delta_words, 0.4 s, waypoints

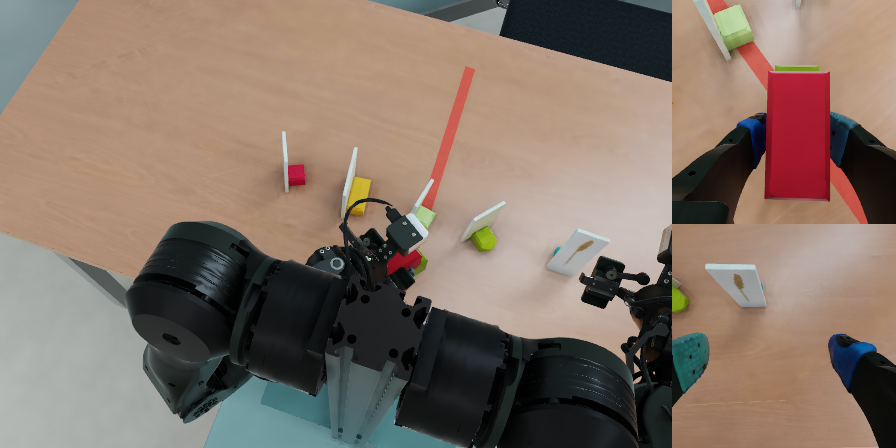R 390 749 248, 23 77 60, 94 0 -35, 74. L 98 882 320, 53 77 37, 57 0 -82, 32. Camera 970, 0 92 40, 100 0 0

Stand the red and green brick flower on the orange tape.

R right 0 open 1 L right 4 down 13 cw 1 close 32
